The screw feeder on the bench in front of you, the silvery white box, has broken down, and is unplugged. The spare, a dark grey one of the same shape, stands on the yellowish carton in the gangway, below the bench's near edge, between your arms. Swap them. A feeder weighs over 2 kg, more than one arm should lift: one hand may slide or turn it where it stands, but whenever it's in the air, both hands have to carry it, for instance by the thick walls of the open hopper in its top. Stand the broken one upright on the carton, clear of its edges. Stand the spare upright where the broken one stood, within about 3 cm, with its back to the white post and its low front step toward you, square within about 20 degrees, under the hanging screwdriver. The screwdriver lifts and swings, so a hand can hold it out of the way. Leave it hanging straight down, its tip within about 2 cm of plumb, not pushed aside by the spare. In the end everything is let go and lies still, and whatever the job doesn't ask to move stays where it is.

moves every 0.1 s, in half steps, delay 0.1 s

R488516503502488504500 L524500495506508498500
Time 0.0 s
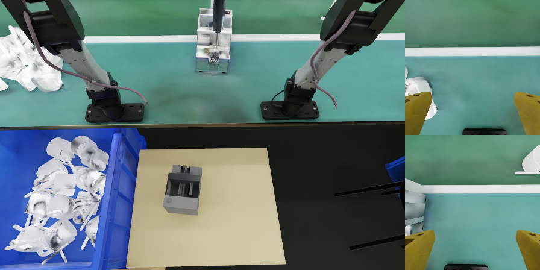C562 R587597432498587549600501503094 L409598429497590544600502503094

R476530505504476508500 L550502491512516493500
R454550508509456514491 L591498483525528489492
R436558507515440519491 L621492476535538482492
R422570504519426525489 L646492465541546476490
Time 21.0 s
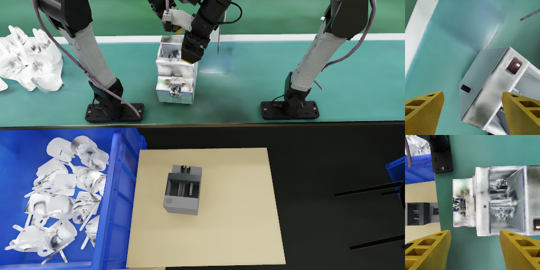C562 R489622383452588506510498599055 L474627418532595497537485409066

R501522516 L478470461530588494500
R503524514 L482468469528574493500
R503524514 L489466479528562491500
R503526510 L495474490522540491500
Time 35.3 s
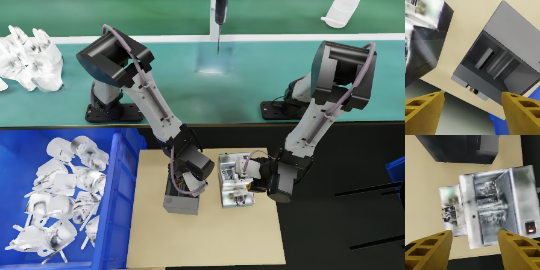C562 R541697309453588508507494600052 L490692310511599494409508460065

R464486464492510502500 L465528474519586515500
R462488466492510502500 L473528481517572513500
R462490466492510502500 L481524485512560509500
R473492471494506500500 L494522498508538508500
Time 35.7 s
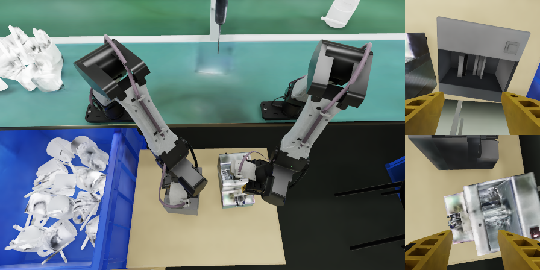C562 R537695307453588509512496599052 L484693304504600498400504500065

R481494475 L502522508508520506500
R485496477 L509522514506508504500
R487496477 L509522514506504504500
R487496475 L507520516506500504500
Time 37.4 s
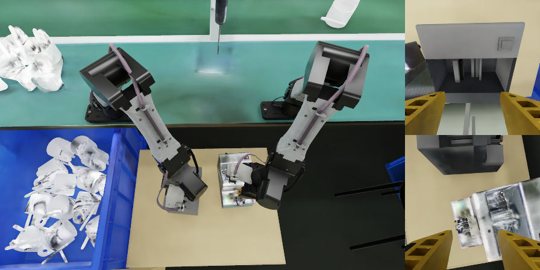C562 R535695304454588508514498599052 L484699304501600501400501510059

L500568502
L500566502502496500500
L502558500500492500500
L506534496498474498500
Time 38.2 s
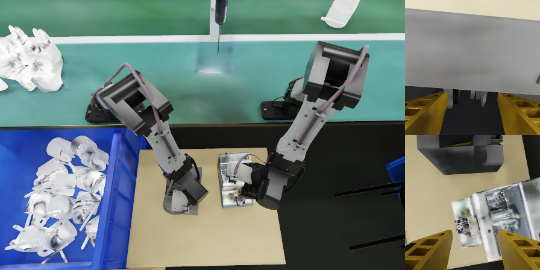C562 R535695304454588508514498599052 L484712304501600502400501494055

L504506504500404500500
L506506506500398498500
L508508508500384498500
L500500500500500500500
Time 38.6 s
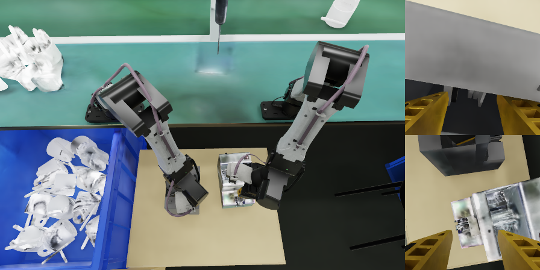C562 R535695304454588508514498599052 L484711304500600503402501478055

L500500500500500500500
L498500492
L496500494
L496500494500496500500
L496496494500490500500
L496496494500478500500
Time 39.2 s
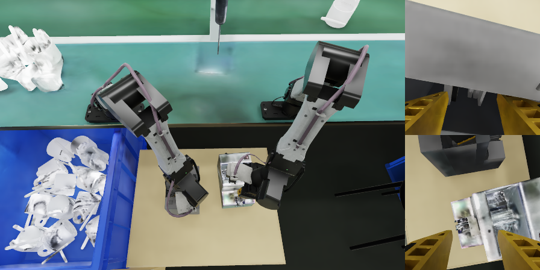C562 R535695304454588508514498599052 L483711304500600503403500476055

L496496494498466498500
L496496494498452498500
L496494494498438498500
L496492494498422498500
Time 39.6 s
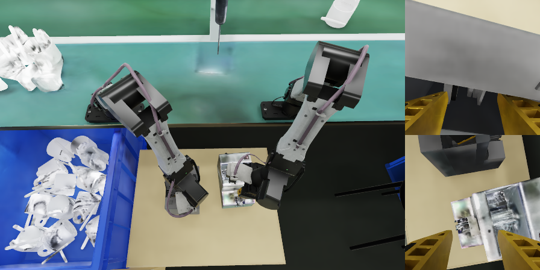C562 R535695304454588508514498599052 L483710304500600504404501473056

L496492494496410500500
L496492494496404500500
L496494494496402500500
L496496494494402500500
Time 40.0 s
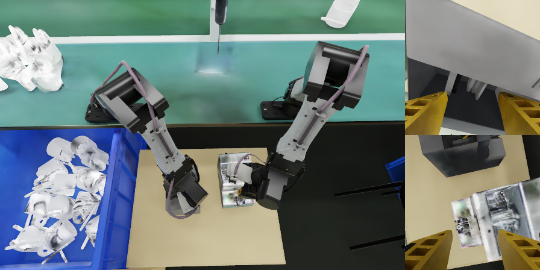C562 R535695304454588508514498599052 L483707304500600506414503450057

L494500494494402500500
L494502496494406502500
L494502494492408500500
L492498494492400502500
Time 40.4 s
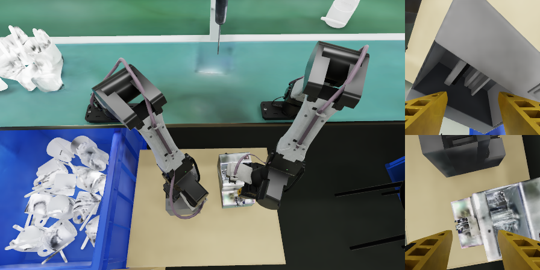C562 R535695304454588508514498599052 L483705304500600506434504425057

L490498495494410502500
L492494490492414500500
L492492492492408502500
L493492488492422500500
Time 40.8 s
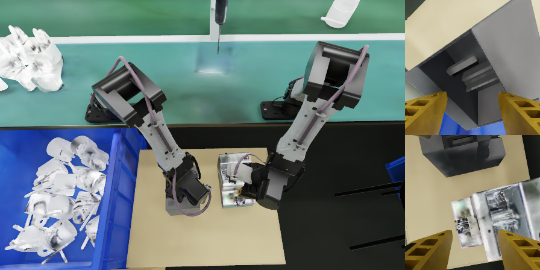C562 R535695304454588508514498599052 L482705305498600506465505407058

L495488486492430498500
L495488486492434498500
L497486486492436498500
L497486486492436496500
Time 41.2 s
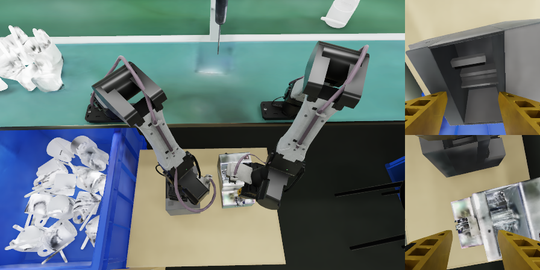C562 R535695304454588508514498599052 L481705305496600506495506400058

L499486486492436496500
L499484488492438496500
L499488488492438496500
L499488488492438496500
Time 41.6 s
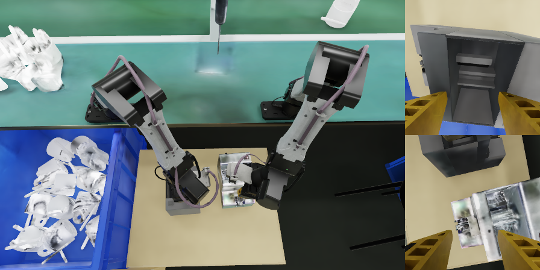C562 R535695304454588508514498599052 L481705304496600505523506403058

L501486486492438496500
L501484486492438496500
L501484486492438496500
L501482488492438496500
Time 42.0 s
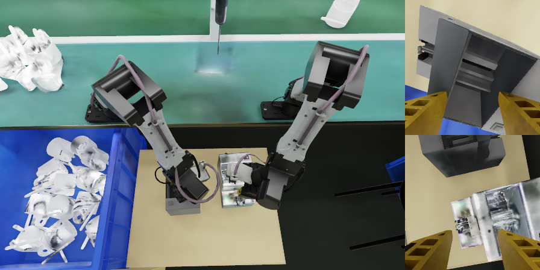C562 R535694304454588508514498599052 L481705304495600504550506413058

L499480488492438496500
L499484490494438496500
L498486492494438496500
L496490494496438498500
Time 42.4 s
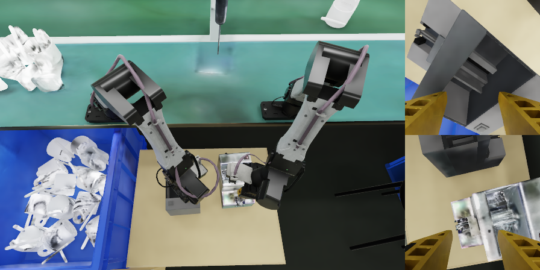C562 R535694304454588508514498599052 L481705302496600501572504431058

L494490496496438498500
L494492496496448498500
L492496498496460498500
L492496500496474500500
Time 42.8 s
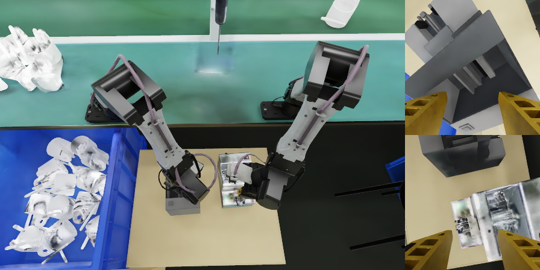C562 R535694304454588508514498599052 L482705301497600500587502451058

L490498501498484500500
L490500501498490500500
L490504501498494500500
L500500500500500500500
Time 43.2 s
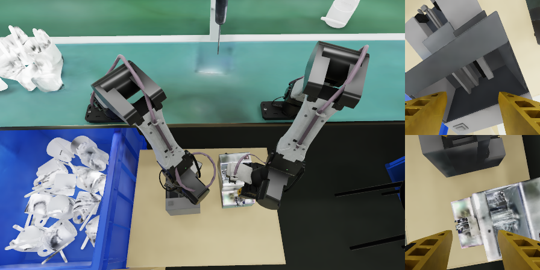C562 R535694304454588508514498599052 L483705300498600499590501456058

L500500500
hold
hold
hold
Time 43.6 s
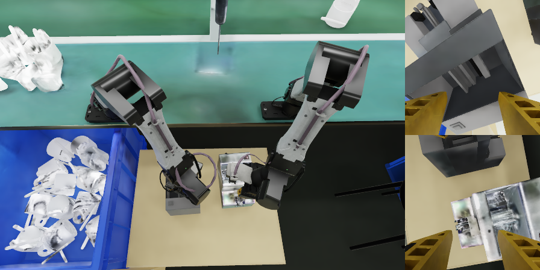C562 R535694304454588508514498599052 L483705300499600498590501456058

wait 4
R500502498 L498476502
R500504496502498498500 L500452502498502500500
R498506492504496496500 L505418524492526496500
R497512488506494492500 L514388541482548493500
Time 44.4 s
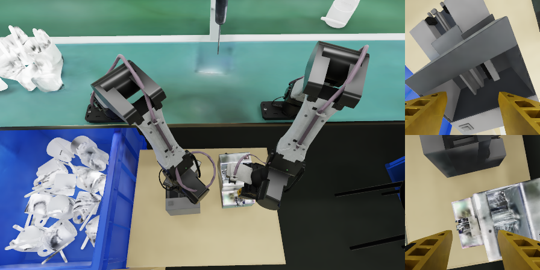C562 R534694303453588507513499599052 L482701303495600501589505454058

R489520487511490483500 L507380562476572491500
R481530487515488477500 L494390570473588489500
R461532490515488473500 L479404565473598485506
R449532491512488469500 L475410559473604479506
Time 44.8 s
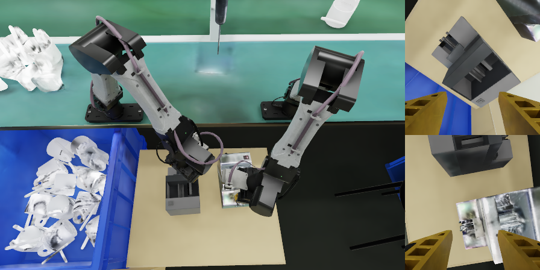C562 R530695299460591510509493599052 L484682316499600490569494428061

R436528499508490470500 L472418549475604473506
R428526504506490470500 L472424545476604467500
R427524514504490470500 L470434542480602461500
R425524518500490470500 L468442542484600457500
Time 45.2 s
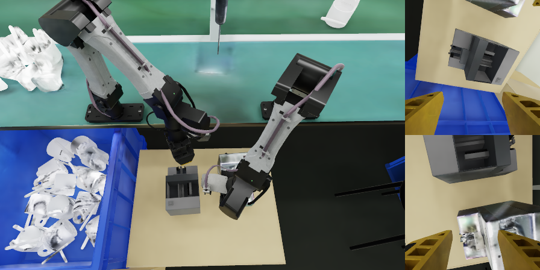C562 R516695299471595513507488599052 L481670326507597478527477407067

R427522526498490470500 L466450540490598452500
R427522528496490470500 L464456538491598450500
R429524530495488472500 L462464534497596446500
R431524530491486472500 L459470530501594444500
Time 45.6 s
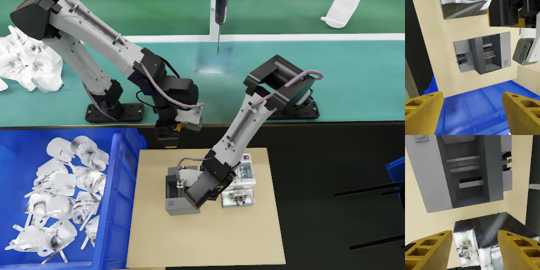C562 R501695304482598512505488599052 L477662336518593469480473406067

R439524531489486475500 L459478524505590444500
R443524527487484477500 L461486522507586444500
R455524522487484479500 L465494512508574452500
R463522518487484481500 L468498504508562458500
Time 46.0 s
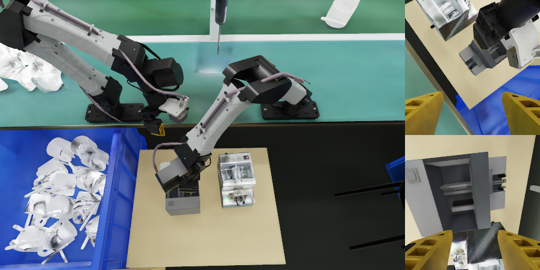C562 R489695310491599507499493600052 L473659342531588464441488420067

R475522515487486483500 L478500495505544472500
R481524513489488485500 L484502491501528484500
R494524506491490486500 L488504491498516494500
R504526502494494490500 L488506491496508498500
